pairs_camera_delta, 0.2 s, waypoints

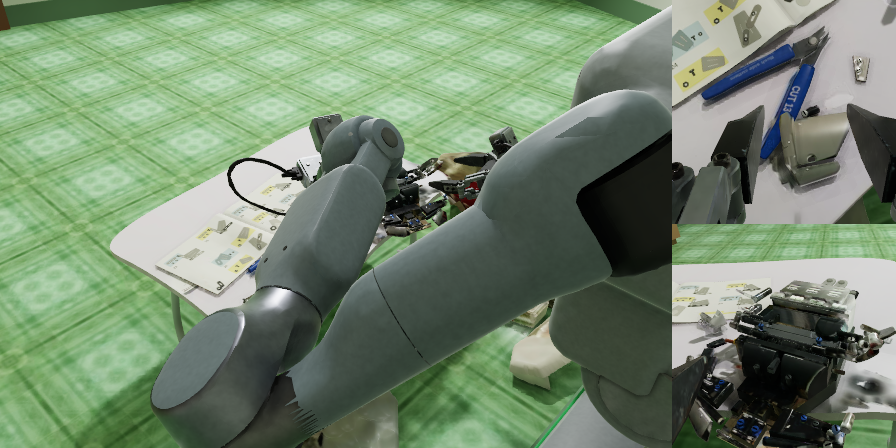R 190 -94 1149, -80 -10 60, 56 -47 68, 101. L -50 13 1034, -28 32 91, 91 -21 36, 46. Camera 716, 0 -80 -60

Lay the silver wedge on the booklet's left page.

L: position x=+10 y=-7 z=+39 rotation rx=-10.8 ry=+6.0 rz=-1.8 grip=-1
